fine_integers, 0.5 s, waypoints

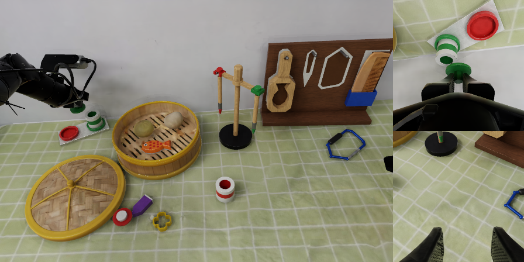R 297 -277 185, 68 45 -58, 54 -84 -1, 34. L 604 365 97, 59 -11 -80, 17 99 -1, 12. Camera 18 20 539, 71 4 -70, -1 -100 -7
29746,-27694,18472,-24715,-7246,-12785,3404,60390,36463,9736,2089,24880,-825,1233

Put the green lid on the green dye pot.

29757,-27698,18433,-24704,-7261,-12780,3392,61560,34269,9104,2170,24976,-781,268
